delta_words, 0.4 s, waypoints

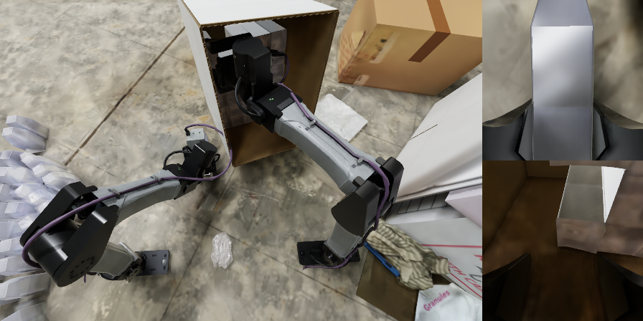R -67 386 451, -39 21 90, 8 98 -19, 76. L -121 707 277, -1 71 70, 99 -8 9, 49. Camera 728, 2 93 37, 100 -3 0

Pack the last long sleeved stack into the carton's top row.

R right 19 down 1 near 32 tipnear 1 tipright 1 open 11 L left 8 up 39 near 11 tipaway 4 ccw 1 tipright 4 close 42
